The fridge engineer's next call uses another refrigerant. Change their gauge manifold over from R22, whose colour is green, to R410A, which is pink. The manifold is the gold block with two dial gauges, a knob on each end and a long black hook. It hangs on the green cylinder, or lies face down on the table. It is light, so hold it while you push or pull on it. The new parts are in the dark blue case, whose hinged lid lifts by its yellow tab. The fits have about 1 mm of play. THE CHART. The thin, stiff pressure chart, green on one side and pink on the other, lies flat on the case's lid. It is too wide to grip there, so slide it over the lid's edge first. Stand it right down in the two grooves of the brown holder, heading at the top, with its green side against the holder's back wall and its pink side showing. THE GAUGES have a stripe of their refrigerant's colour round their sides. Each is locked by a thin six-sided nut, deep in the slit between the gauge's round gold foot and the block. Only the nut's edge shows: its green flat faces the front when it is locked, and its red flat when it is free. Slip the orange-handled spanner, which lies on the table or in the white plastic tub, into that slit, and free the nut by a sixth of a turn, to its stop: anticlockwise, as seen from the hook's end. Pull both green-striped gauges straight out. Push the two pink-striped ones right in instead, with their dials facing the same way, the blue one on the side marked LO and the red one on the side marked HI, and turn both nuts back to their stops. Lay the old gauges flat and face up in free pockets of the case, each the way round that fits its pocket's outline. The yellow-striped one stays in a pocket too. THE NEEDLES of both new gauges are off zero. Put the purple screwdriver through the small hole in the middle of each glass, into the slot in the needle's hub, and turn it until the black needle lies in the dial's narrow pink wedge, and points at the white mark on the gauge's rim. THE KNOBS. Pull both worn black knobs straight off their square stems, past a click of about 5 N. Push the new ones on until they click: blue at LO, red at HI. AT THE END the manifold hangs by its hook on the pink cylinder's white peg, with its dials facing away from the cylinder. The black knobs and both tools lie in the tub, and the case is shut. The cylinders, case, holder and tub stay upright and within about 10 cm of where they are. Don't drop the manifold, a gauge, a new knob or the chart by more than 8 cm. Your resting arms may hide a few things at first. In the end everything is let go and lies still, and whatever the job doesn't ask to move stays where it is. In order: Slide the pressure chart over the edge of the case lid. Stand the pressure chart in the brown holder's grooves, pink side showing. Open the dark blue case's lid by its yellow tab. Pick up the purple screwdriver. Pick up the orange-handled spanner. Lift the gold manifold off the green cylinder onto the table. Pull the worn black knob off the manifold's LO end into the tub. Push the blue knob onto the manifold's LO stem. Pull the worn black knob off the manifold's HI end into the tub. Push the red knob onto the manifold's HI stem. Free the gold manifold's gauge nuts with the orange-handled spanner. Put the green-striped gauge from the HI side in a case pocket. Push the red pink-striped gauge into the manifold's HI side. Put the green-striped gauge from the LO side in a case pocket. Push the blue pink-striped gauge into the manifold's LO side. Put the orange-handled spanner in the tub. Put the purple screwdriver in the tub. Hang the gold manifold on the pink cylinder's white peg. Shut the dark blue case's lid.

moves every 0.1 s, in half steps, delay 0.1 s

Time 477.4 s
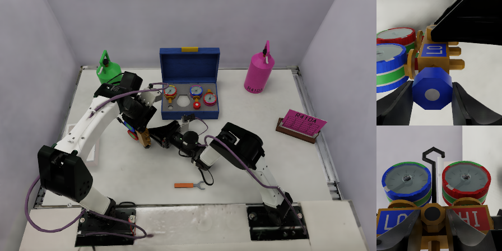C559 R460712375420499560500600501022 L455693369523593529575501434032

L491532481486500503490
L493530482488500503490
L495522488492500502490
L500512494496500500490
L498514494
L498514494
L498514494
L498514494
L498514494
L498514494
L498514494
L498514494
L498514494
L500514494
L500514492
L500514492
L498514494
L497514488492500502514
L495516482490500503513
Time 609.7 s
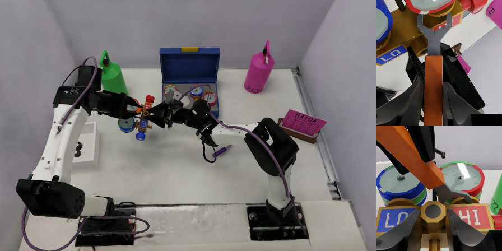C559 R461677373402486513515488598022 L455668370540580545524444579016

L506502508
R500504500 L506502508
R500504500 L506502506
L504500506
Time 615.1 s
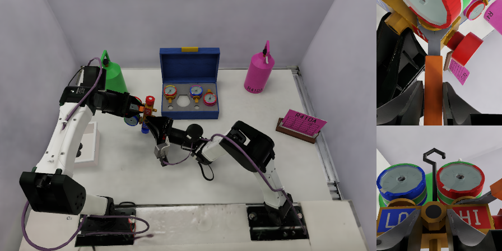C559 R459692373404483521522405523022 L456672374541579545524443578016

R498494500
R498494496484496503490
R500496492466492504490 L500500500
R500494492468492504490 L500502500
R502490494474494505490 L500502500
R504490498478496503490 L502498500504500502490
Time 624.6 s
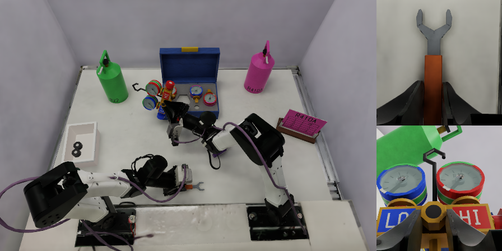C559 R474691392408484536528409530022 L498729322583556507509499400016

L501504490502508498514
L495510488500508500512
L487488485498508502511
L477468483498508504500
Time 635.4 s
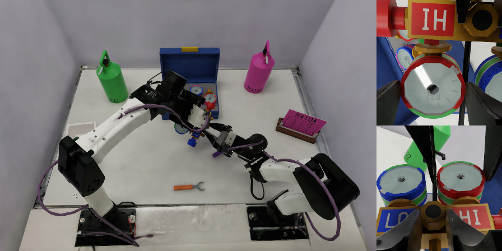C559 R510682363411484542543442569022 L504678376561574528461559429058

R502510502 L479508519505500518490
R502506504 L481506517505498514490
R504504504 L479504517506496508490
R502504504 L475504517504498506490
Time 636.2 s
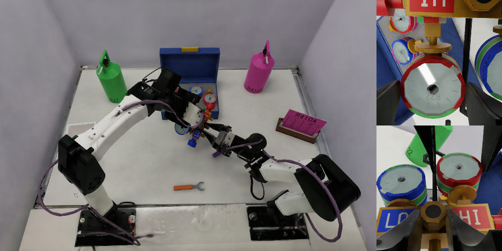C559 R510683363411486543542442569022 L499679379560576527460557428058

L477496511504502506490
L481494509504502504490
L486494505504502504490
L490494503504504504490
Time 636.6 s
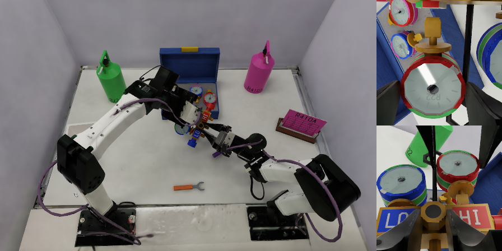C559 R510683363411486543542441569022 L497679380559576527460557428058

L494494502504504504490
L494494502504504504490
L494494502
L494494502
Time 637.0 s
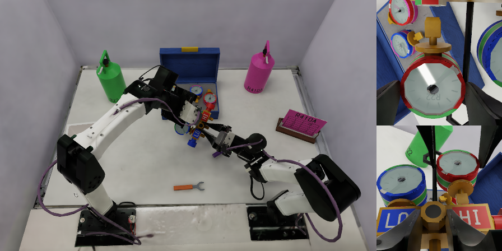C559 R510683363411486543542441569022 L497679380559576527459557429058

L494494502
L494494500
L496494500
L496496500
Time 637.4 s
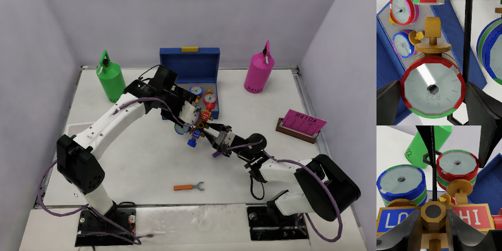C559 R510682363411485543543441569022 L496679380559576527457557430058

hold
R502504500
R502504500
R500506500
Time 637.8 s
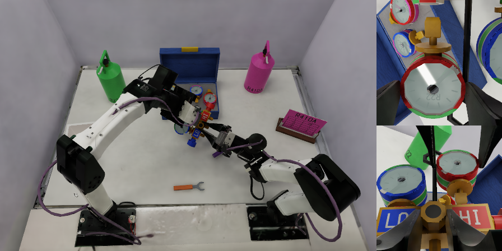C559 R510682363411485542543441569022 L496678380558577527457557430058

R500504500
R500504500 L485476485492484502490
R500504500 L472452466486472503490
R500504500 L475446487478450499490
R500504500 L485454509476434495490
R500504500 L500468534477424489490
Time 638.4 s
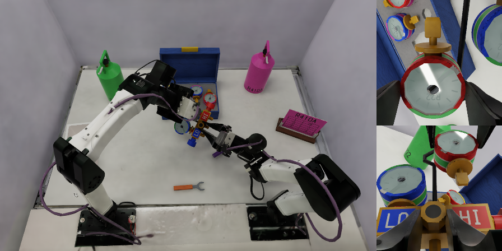C559 R510682363411485543543441569022 L492672379553579531466553422058

R498506496 L513490549475422487490
R498504496 L519508553475420483490
R498504496 L519504555481418479490
R498504496 L519500553487418475490
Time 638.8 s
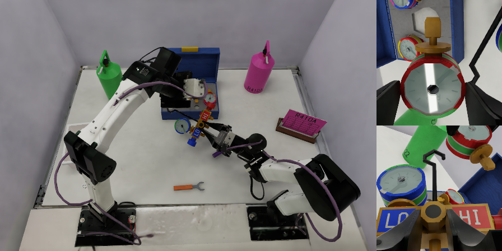C559 R510682364411485544544442568022 L491668386543581540499545410058

R496504496 L521498555492418472490
R496504494 L525508559494418470490
R498504496 L527518562494418468490
R500504498 L527530564496418466490
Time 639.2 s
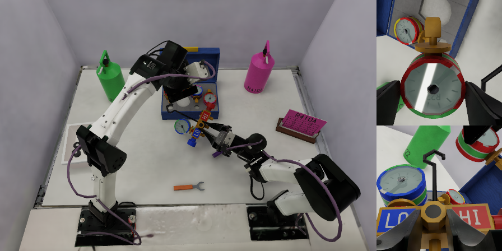C559 R510682363411485543543442569022 L491667393533580550537538415058

L527536566498418464490
L526540570502418462490
L532538580510418460490
L535544586514418457490
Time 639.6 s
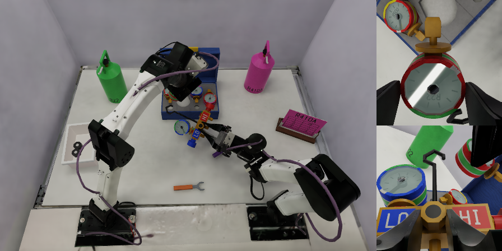C559 R510683363411486542542442569022 L491675399521581555569528433058

L533548590518418455490
L531556590521418453490
L527566590523418453490
L525576589522420455490
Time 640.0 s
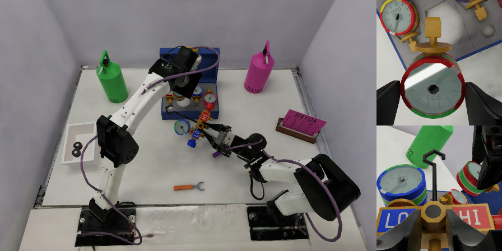C559 R510683363411486542542442569022 L492683406510578562591517463058

L527580590524424455490
L526578579522444463490
L524574569519462473490
L519564551517478483490
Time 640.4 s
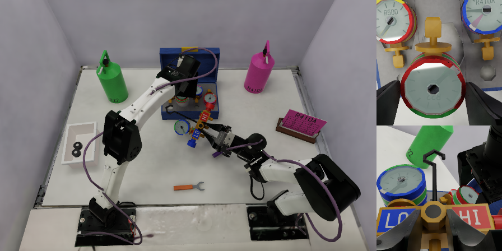C559 R510683363411485542542442569022 L493697413500576565600506494058

L518558541515486489490
L516540531514492493490
L516520531514494493490
L518506531514494493490
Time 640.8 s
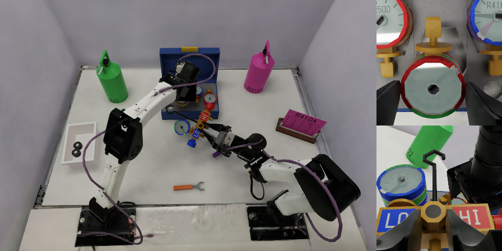C559 R510683363411485542542442569022 L492705415498576565600504499058

L516502531514494493490
L516504529514494493490
L514504529514494495490
L515504525512496495490
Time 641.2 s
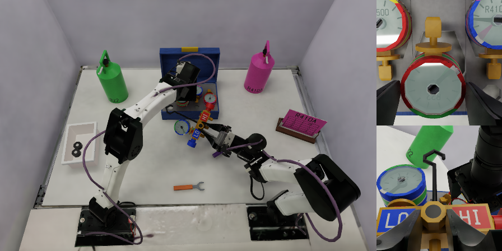C559 R510683363411485542542442569022 L493705416498575567600503500058

L513504519508498496490
L511502513506498496490
L508496506
L506494502
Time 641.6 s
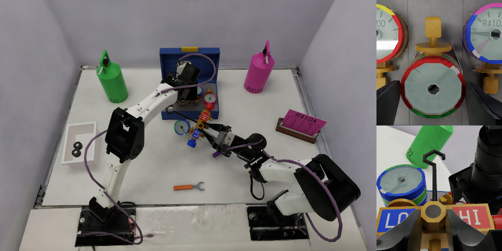C559 R510683363411485542542442569022 L494707419498572569600501502058

L504494500
L502496496
L500496496
L498496496
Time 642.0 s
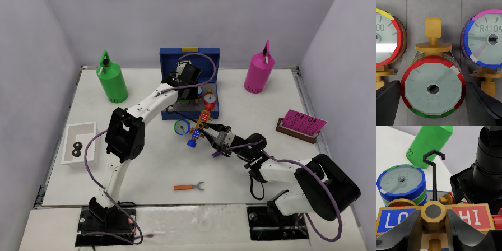C559 R510683363411485542542442569022 L494706420498571570600500503058

L498498496
L498498496
L498496498
L500496498
L500494498
L498496498
L500500498502502500490
L500504496
L500508496
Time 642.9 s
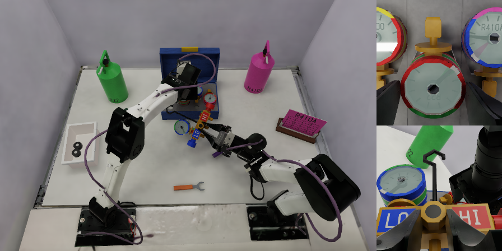C559 R510683363411485542542442569022 L494708419497572569600501503058

L502500500
L502498500504502500490
L502500498
L500502494
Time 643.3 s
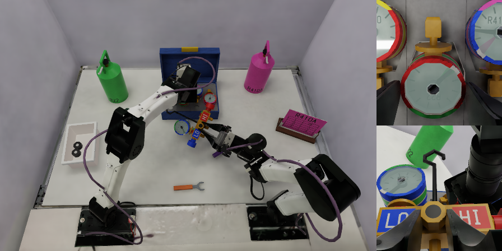C559 R510683363411485542542442569022 L493710418497572569600501503058

L500504492500502502490
L501508486496502502490
L499512482492502504490
L497516478486502503490
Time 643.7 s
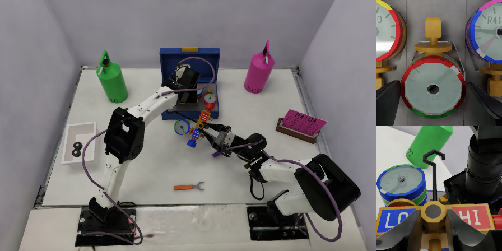C559 R510683363411485542542442569022 L493710418497572570600501503058

L497518474480502505490
L495520474474502505490
L493524476468504506490
L495532482470504504490
L499534486474504503490
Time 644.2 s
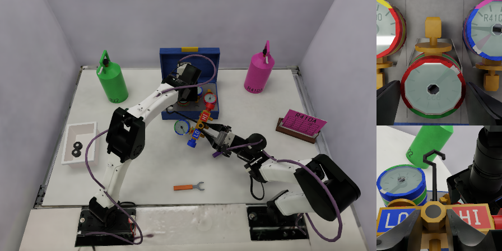C559 R510683363411485542542442569022 L494708418497575566600502503058

L501532490478502501490
L502528494480502501490
L502528494484502499490
L500526492486502499490
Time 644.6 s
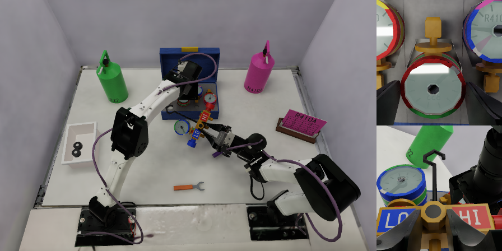C559 R510683363411485542542442569022 L494709418497578562600502502058

L501522490488502499490
L500520492490502499490
L500520492490502499490
L502520492490502499490
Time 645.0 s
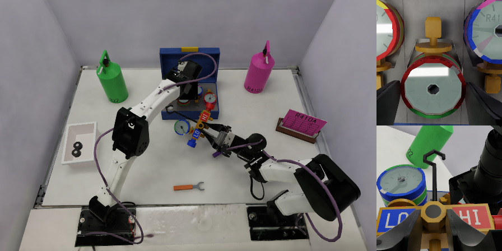C559 R510683363411485542542442569022 L494709418497579561600503502058

L502520492490502499490
L502518492492502500490
L500514492
L501508490
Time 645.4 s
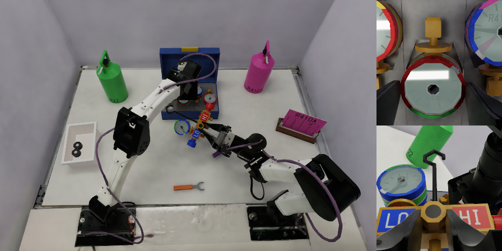C559 R510683363411485542542442569022 L494711419497581559600502502058

L500508492
L500506492
L498506494
L496506494
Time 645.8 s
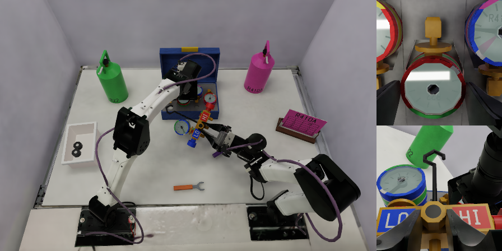C559 R510683363411485542542442569022 L494711419497581559600502502058

L496506494
L496506494
L496504494
L496504494
L496504494
L496504494
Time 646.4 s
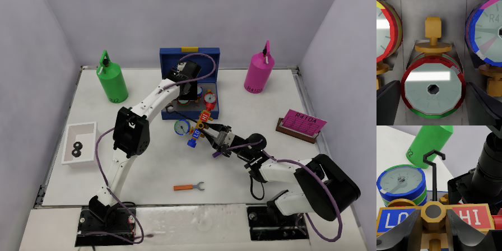C559 R510683363411485542542442569022 L494711419497581559600502502058

L498504496
L498504496
L498502496
L498502496
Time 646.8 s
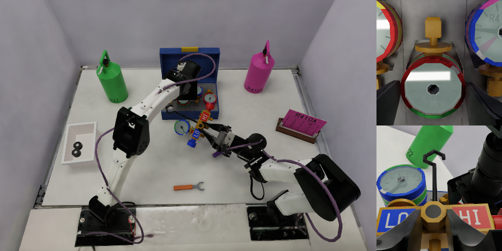C559 R510683363411485542542442569022 L494711419498581559600501502058

L498502496
L498502496
L498504498
L498502498
L498502498
L498502498
L498502498
R499516486484496503490 L496504494498500502515
R499530472470492506490 L494506492496500504515
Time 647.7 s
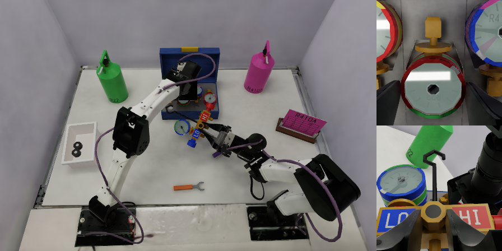C559 R510683363411486542542442569022 L494711419498581559600501502058

R500540462459490510490 L493488486494500504514
R498546458455488510490 L500452500502500500500
R494548456455488510490 L509422517512500497500
R493548452456486508490 L518406533521500491500
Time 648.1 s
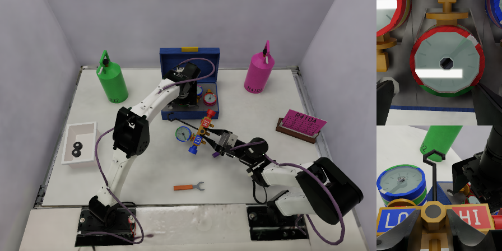C559 R512688359410489542543454578022 L491713412494587549600507501071

R492532464468490506490 L548408545533504488500
R493514478480492505490 L571418550541510484500
R493506490490494503490 L574438548541510486500
R494506492492496502490 L590454547545514486500
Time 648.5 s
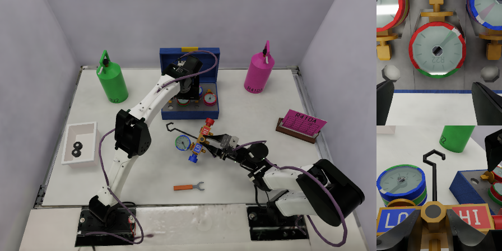C559 R511692354409492541541466584022 L495704412497585552600504499071

R494506494494496500490 L598460549549518485500
R494506494494496500490 L604460550553520485500
R494506494494496500490 L593436555555516481500
R494506494 L589412559557514477500
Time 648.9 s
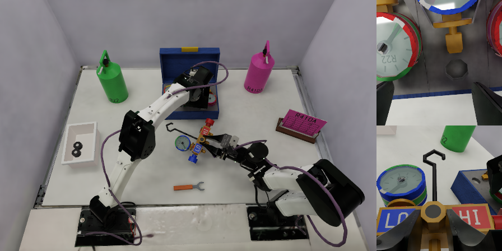C559 R511692354409492541541467585022 L505713408502584554599506488071

R496506496 L579400560555510477500
R496506498 L571404556549508477500
R498506498 L563408551547506478500
R498504500 L557412549543506480500
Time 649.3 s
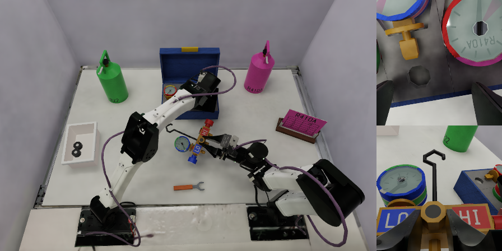C559 R511692354409492540541468586022 L513714408508580560598504481071

L550416547541504482500
L548414547539504480500
L546418546539502480500
L546418544537502480500
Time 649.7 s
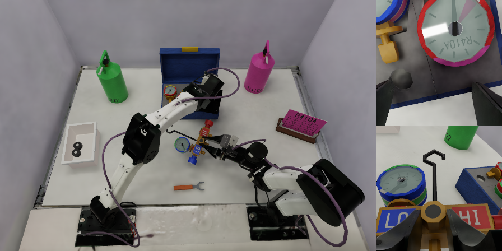C559 R511693353409493540540469586022 L517714408511577562597504477071

L546420543537502482500
L544420542535502482500
L538420544535500482500
L532420546533498482500
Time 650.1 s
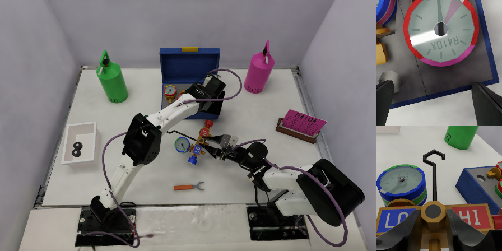C559 R511693353409493540540469586022 L520714407513576564597504475071

L527420550533498482500
L527418550533496482500
L527418550533496482500
L528420548531496482500
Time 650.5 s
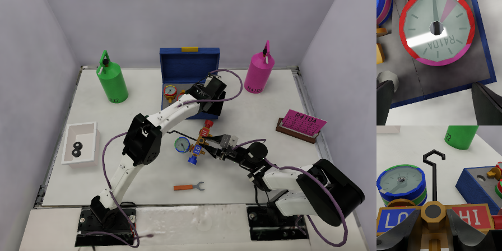C559 R511693353409493540540469586022 L520714407513576564597505474071

L526422547529496482500
L526428539525498481500
L522440529519500483500
L519460519513500487500
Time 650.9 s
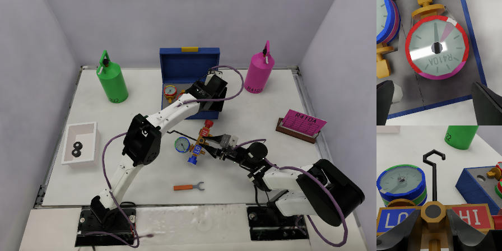C559 R511693353409493540540469586022 L522708411515569571597504476071

L513482511506500492500
L508502504
L502514498
L498520496
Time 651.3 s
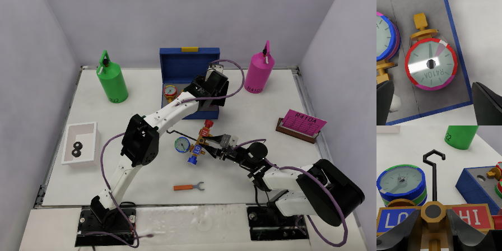C559 R511693353409493540540469586022 L524702414518564575597500476071

L498520496
L498520496
L498518496
L498518496
L498518496
L498518496
L498518496
L501528512
L505536526
L508538532
L506538532498502500500
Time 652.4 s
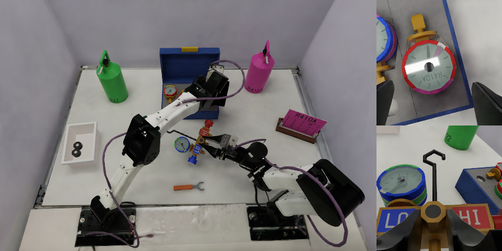C559 R511693354409493540540469586022 L525705415518564575597500476071

L499530526
L499518522
L503508520
L505510516
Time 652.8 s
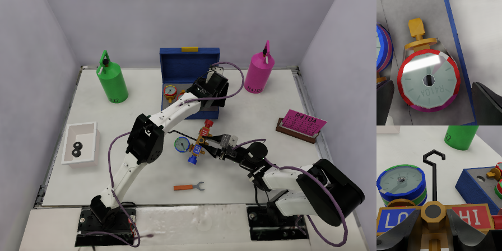C559 R511693354409493540540469586022 L525710418517565574597500477071

L503512512
L501514512
L501520510
L498518508
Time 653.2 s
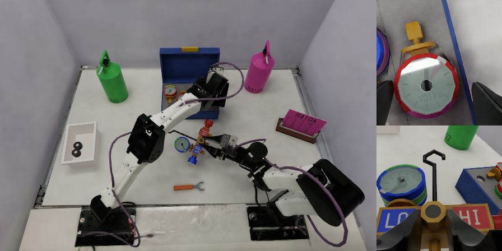C559 R511693354409493540540469586022 L525711418518565574597500477071

L498512508
L498506508
L498498508
L498494508
